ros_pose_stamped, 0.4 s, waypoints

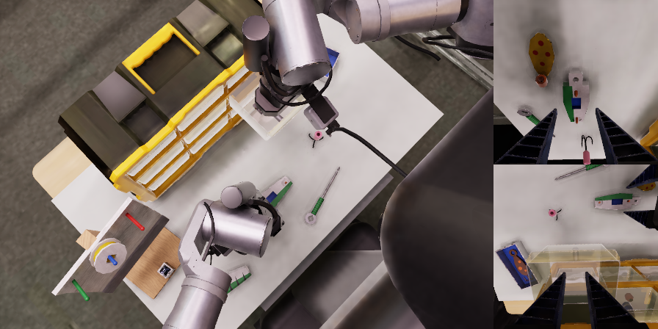R 329 -159 202, -8 -1 -100, 2 100 -1, 29. L 224 -23 44, 0 -30 -95, 100 0 0, 55. Camera 178 82 1016, 14 -14 -98, -71 -71 0
right_pose: {position: {x: 0.3293, y: -0.1592, z: 0.2016}, orientation: {x: -0.011, y: -0.999, z: 0.003, w: 0.040}}
right_gripper: {position: 0.0291}
left_pose: {position: {x: 0.2242, y: -0.0231, z: 0.0442}, orientation: {x: 0.700, y: 0.698, z: -0.106, w: 0.108}}
left_gripper: {position: 0.0546}

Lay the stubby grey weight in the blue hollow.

right_pose: {position: {x: 0.3278, y: -0.1594, z: 0.1741}, orientation: {x: -0.013, y: -0.999, z: 0.005, w: 0.044}}
right_gripper: {position: 0.0300}
left_gripper: {position: 0.0550}
